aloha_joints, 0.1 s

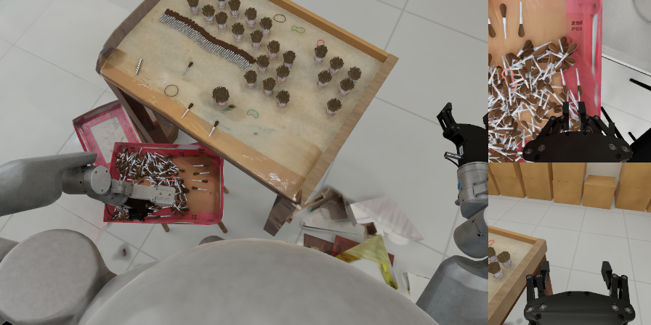R joints 11 11 0 -116 9 53 7, 568 -231 199, 95 15 -27, 16 -99 1, 69. L joints -68 100 123 -119 -22 20 -27, 164 350 -112, 8 -25 -96, -93 -36 1, 12. Camera 114 41 791, 29 13 -95, 42 -91 0
[-1.185, 1.742, 2.147, -2.083, -0.376, 0.347, -0.469, 0.18, 0.199, 0.196, 0.003, -2.025, 0.162, 0.919, 0.128, 1.00]

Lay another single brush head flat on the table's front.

[-1.220, 1.616, 2.130, -2.045, -0.441, 0.397, -0.460, 0.18, 0.199, 0.196, 0.003, -2.025, 0.162, 0.919, 0.128, 1.00]
